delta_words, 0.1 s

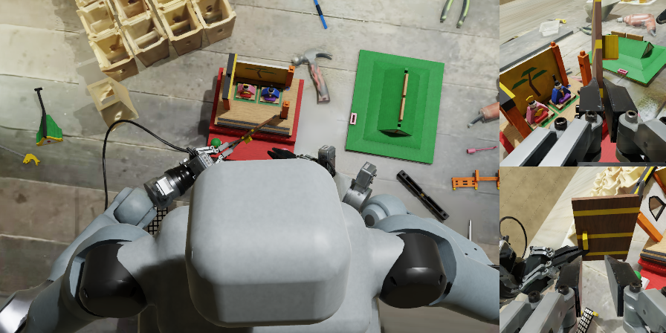R 58 1251 247, -81 25 53, 54 68 50, 21. L -33 1283 277, 78 23 58, 56 14 -82, 5. Camera 1544, 0 99 17, 100 0 0

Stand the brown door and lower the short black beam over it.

R left 24 down 2 away 9 tipaway 1 cw 2 tipleft 1 close 2 L right 0 close 5
